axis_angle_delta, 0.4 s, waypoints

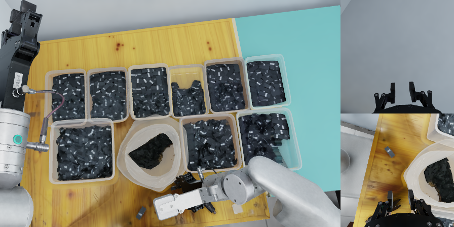R 306 -76 112, 5 50 -87, 96 21 17, 29. L 536 116 588, 98 -19 3, -15 -68 72, 26. Camera 241 -43 1020, 29 -4 -96, -15 -99 0

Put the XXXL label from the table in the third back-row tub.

right position: -2.3 7.2 -1.5; rotation: -0.21 -0.12 0.97 17.2; gripper: 3.0
left position: 0.0 0.0 0.0; rotation: -0.38 -0.80 0.47 0.1; gripper: 2.7
